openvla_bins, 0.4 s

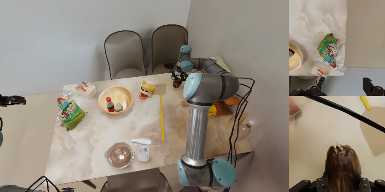R 283 -125 1316, 0 63 78, -86 -40 31, 50. L -574 32 702, -8 13 99, -99 12 -9, 73. Camera 1020, 0 -62 -78

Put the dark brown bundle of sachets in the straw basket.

86 113 82 129 92 83 27 128 128 128 128 128 128 213
